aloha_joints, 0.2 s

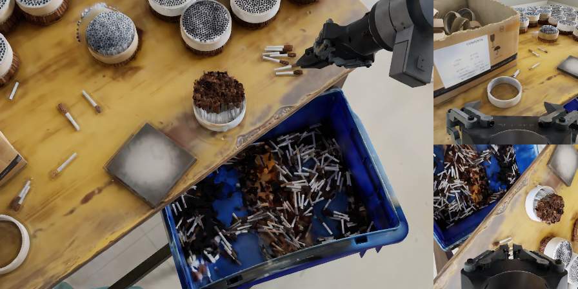R joints 13 25 -59 102 -19 22 -42, 499 -186 57, 28 43 -86, 40 76 51, 7. L joints 108 -80 -73 -135 -14 34 44, 304 335 80, 79 -21 -57, -25 -97 0, 103. Camera 143 78 904, 31 -11 -95, -33 -95 0
[1.886, -1.404, -1.278, -2.350, -0.241, 0.592, 0.769, 1.00, 0.224, 0.437, -1.025, 1.772, -0.326, 0.386, -0.739, 0.07]

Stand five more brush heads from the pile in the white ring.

[1.886, -1.404, -1.278, -2.350, -0.241, 0.592, 0.769, 1.00, 0.206, 0.440, -1.025, 1.697, -0.278, 0.428, -0.714, 0.07]
